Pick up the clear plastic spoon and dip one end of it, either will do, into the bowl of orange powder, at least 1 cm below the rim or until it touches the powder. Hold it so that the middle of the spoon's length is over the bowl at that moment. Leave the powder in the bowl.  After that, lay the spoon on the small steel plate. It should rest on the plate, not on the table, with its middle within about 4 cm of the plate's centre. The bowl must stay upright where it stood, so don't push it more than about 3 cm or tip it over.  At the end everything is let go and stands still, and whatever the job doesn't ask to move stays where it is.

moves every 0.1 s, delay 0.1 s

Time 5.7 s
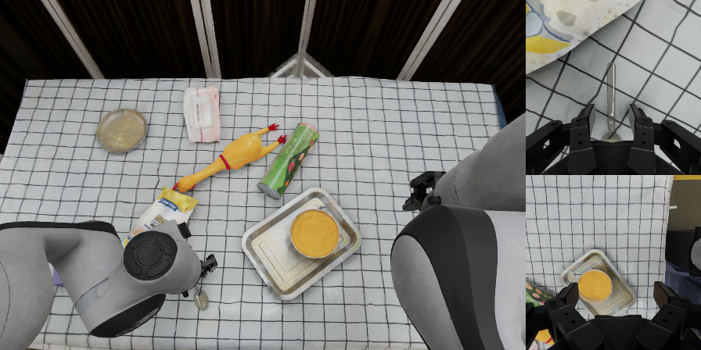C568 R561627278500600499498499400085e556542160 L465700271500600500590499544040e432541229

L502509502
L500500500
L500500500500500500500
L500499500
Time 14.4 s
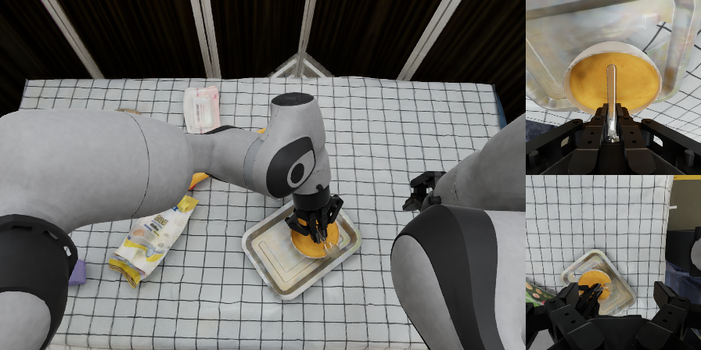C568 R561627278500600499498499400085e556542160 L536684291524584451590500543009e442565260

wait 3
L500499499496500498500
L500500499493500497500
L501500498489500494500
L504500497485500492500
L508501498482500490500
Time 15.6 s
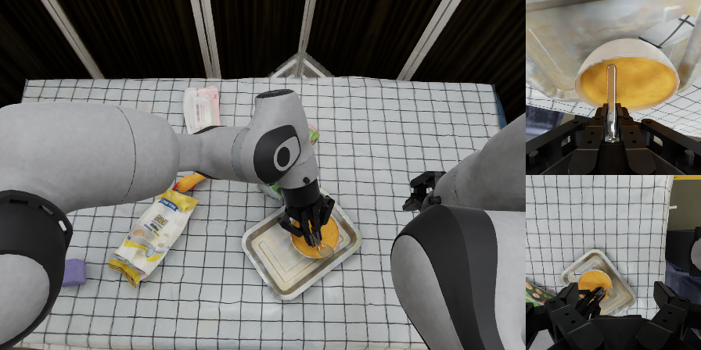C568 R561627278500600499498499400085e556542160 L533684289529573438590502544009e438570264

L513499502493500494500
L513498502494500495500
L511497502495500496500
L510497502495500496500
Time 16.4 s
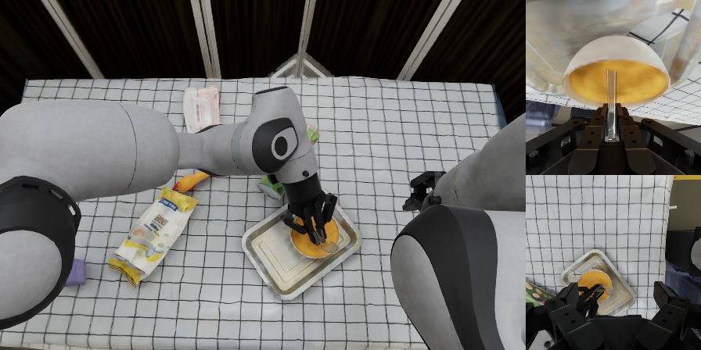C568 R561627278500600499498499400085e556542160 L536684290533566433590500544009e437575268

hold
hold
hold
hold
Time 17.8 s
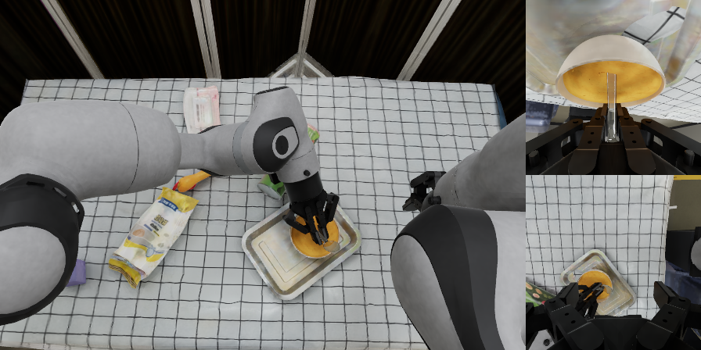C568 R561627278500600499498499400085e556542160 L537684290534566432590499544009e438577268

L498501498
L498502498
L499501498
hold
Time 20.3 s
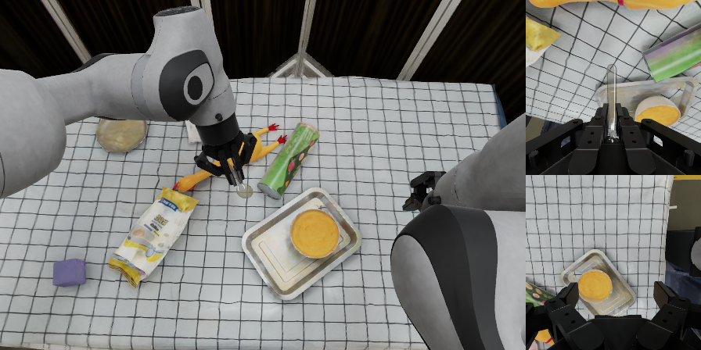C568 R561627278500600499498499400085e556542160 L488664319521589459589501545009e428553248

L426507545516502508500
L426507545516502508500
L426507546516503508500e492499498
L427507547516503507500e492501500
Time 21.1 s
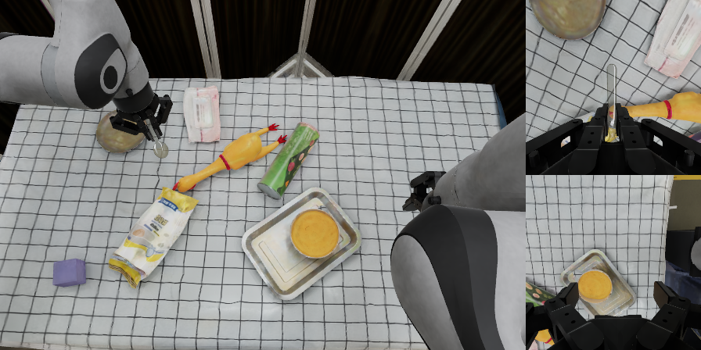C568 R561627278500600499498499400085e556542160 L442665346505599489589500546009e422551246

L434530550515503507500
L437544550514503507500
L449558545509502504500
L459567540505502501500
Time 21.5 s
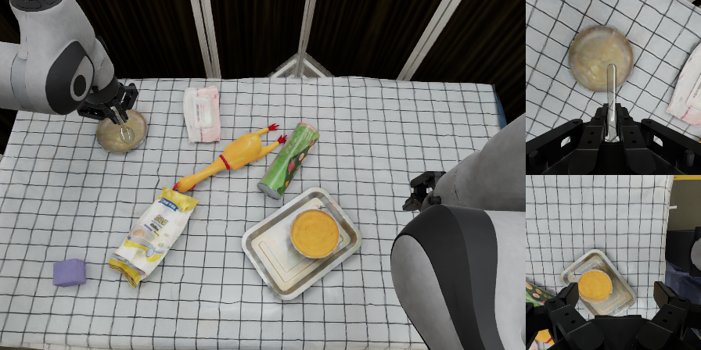C568 R561627278500600499498499400085e556542160 L420670357496600504589502546009e418554248

L471567535503503499500
L479564531502503499500e485548539
L486554527502503499500e490542532
L490545523
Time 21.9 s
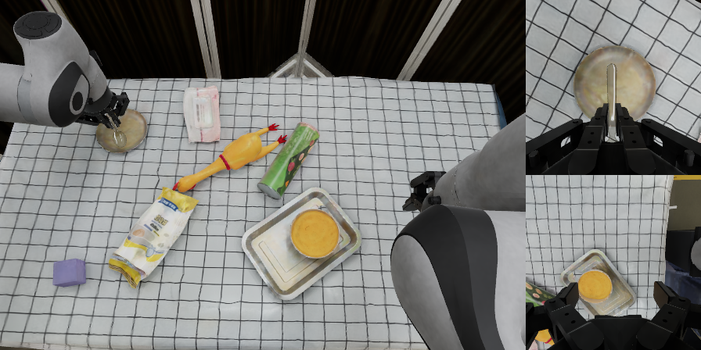C568 R561627278500600499498499400085e556542160 L411686363496600506589501546009e414563257

L495534520
L498527518
L499522516
L499519515
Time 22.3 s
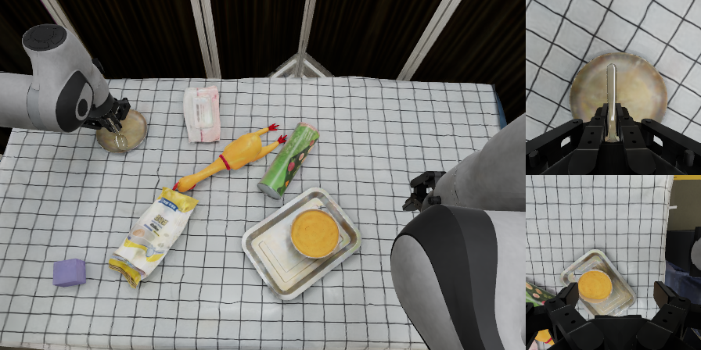C568 R561627278500600499498499400085e556542160 L409693365496600506589501545009e413568261

L499517513
L499516513
L499515512
L499514512
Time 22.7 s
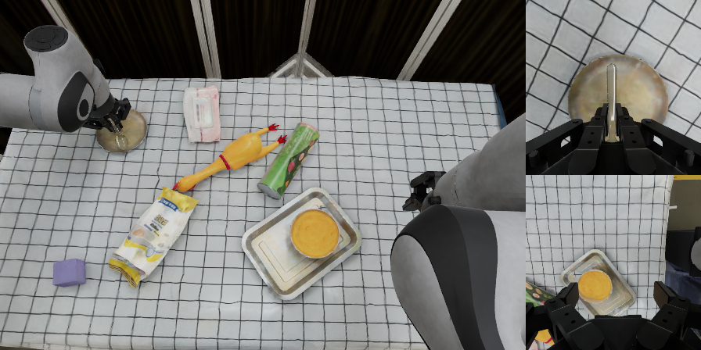C568 R561627278500600499498499400085e556542160 L409694366496600506589501545009e413570262

L500514511501502500520
L500514511501502500520
L500513510501502500517
L500510508501501500509
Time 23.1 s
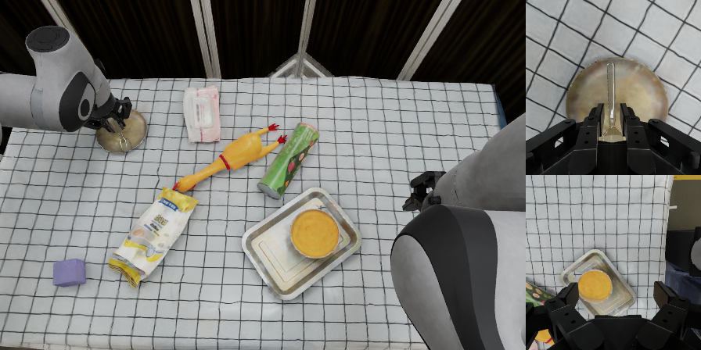C568 R561627278500600499498499400085e556542160 L408696367496600507590500544024e412571262

L500506505
L500501502
L500497500
L501495499
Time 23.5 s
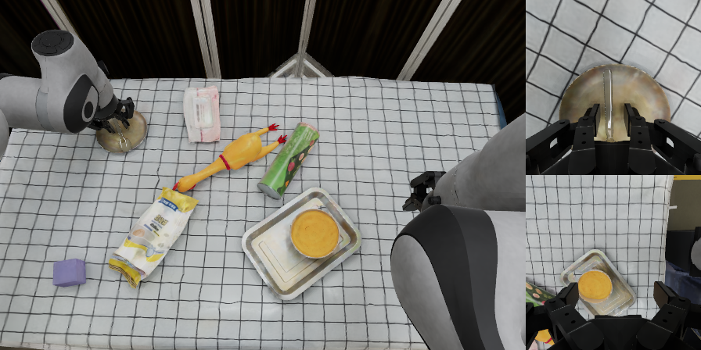C568 R561627278500600499498499400085e556542160 L408699369496600507590500544029e412574264

L501496498
L501497497
L501497496
L501497496
L501496496
L501496496
L500497496
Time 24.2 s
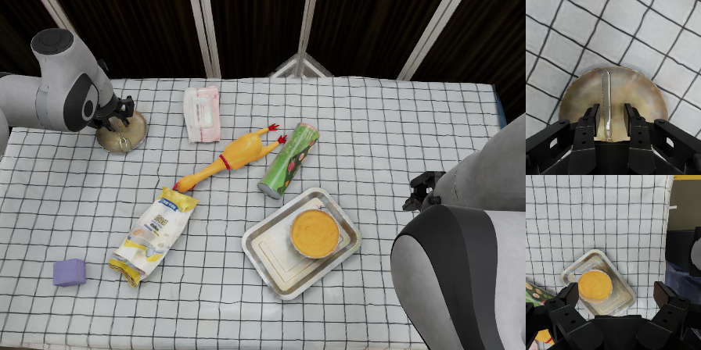C568 R561627278500600499498499400085e556542160 L408698370496600508590500544029e412574264

L500498495
L500498495
L500499495
L500499495
L500499495
L499499496
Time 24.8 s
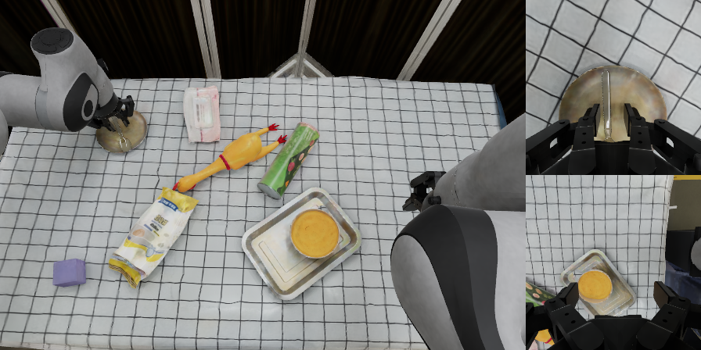C568 R561627278500600499498499400085e556542160 L409698369496600508590500543029e412573264

L499499498
hold
hold
hold
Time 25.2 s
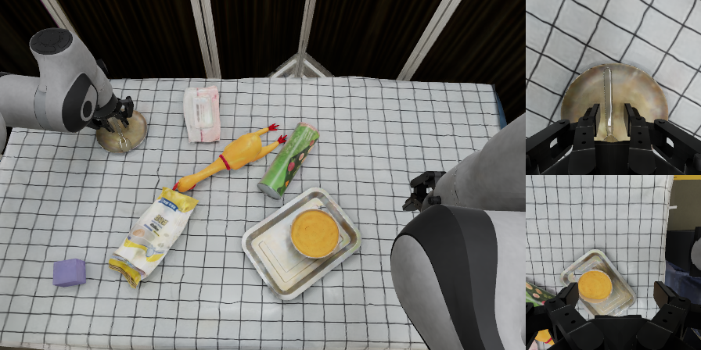C568 R561627278500600499498499400085e556542160 L408698369496600508590500543029e412573264

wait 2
L501491500
L501480500
L500462501500500500522
L500447500500500500522
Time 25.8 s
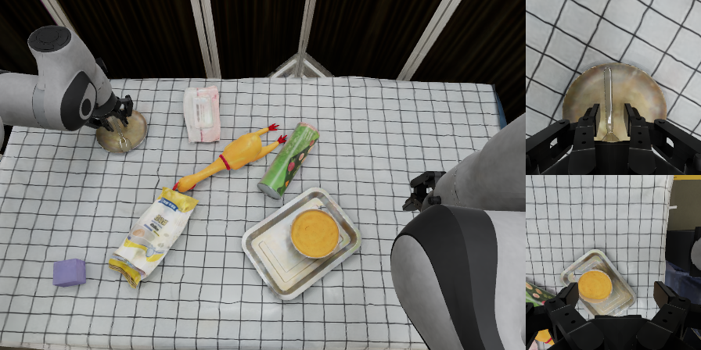C568 R561627278500600499498499400085e556542160 L408695369496600507590500544030e412571263

L500442499500500500540
L501442498500500499536
L502457497500500499537
L503471496500501498528
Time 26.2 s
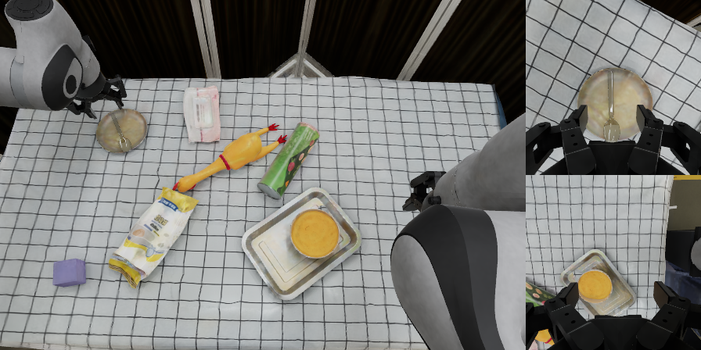C568 R561627278500600499498499400085e556542160 L408678370494600508589502545061e413565258

L503487496500501498520
L504498497499502497512
L503503498499502497500
L503503499499502497500
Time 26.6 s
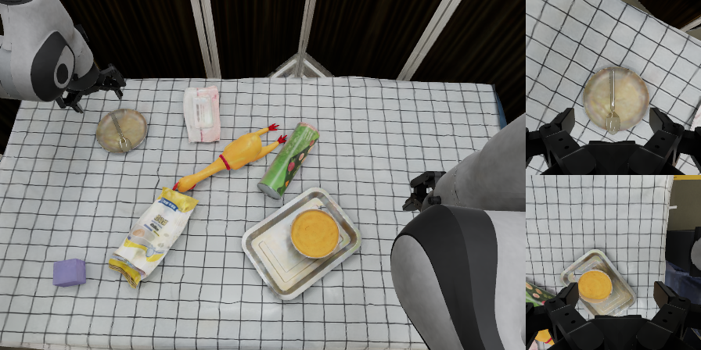C568 R561627278500600499498499400085e556542160 L408672369494600508589502545085e414561255

L503503501
L503502502
L502502502
L501502502
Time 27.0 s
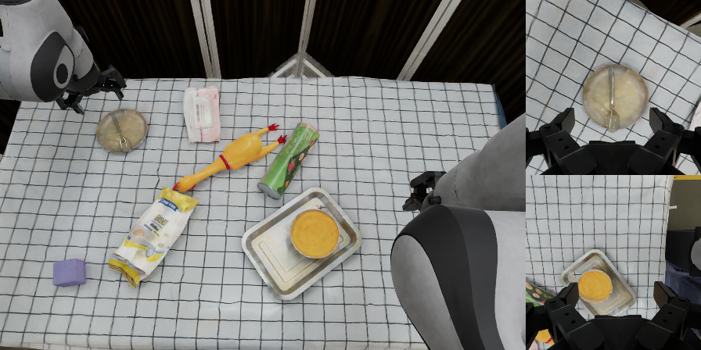C568 R561627278500600499498499400085e556542160 L408673368495600507590501544085e414561255

L501502502
L500502502
L500501502
L500501502
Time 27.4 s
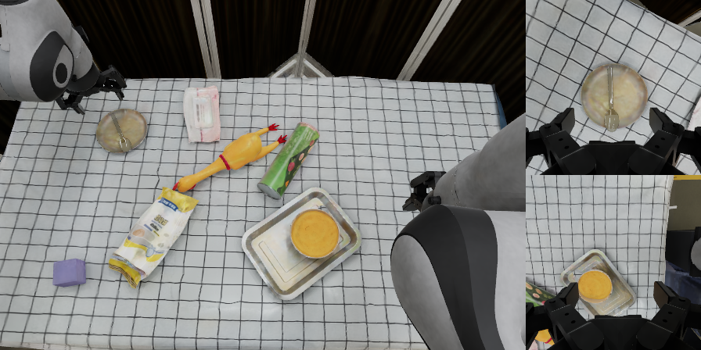C568 R561627278500600499498499400085e556542160 L409673368496600507590500543085e414561255

L500501502
L500501502
L500501502
L500500503
L500500503
L500499503
L500499502
hold
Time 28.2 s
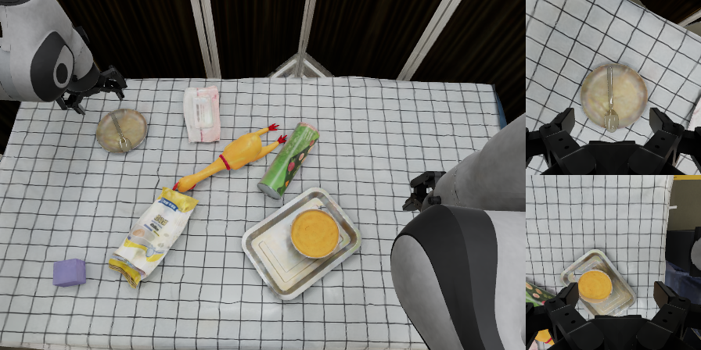C568 R561627278500600499498499400085e556542160 L409673369497600507590500543085e414562255

hold
hold
hold
hold
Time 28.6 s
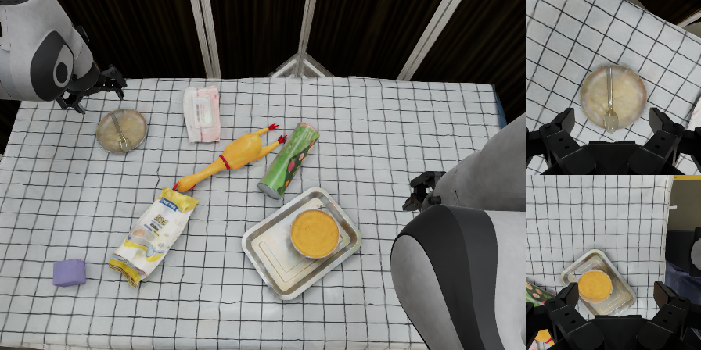C568 R561627278500600499498499400085e556542160 L409673369497600507590500543085e414562255

hold
hold
hold
hold
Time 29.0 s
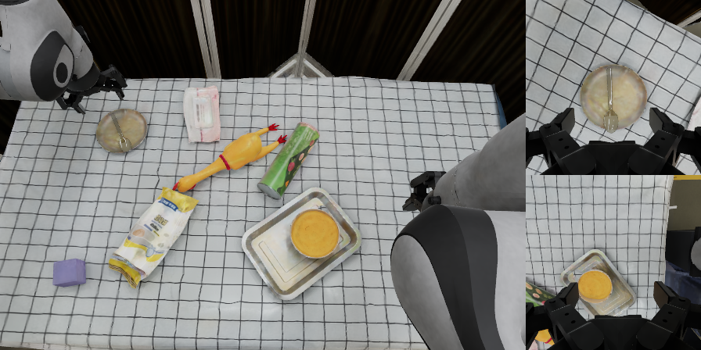C568 R561627278500600499498499400085e556542160 L409673369497600507590500543085e414562255

hold
hold
hold
hold
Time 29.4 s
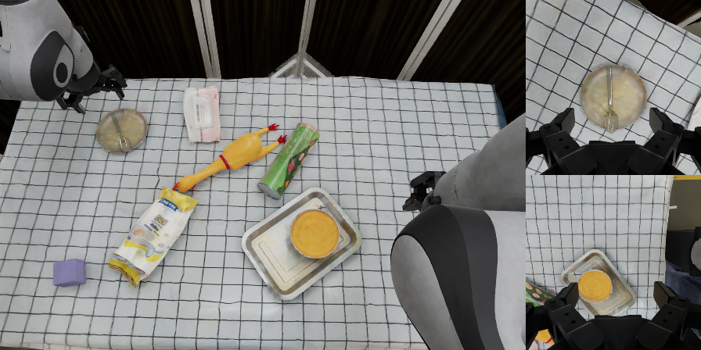C568 R561627278500600499498499400085e556542160 L409673369497600507590500543085e414562255

done
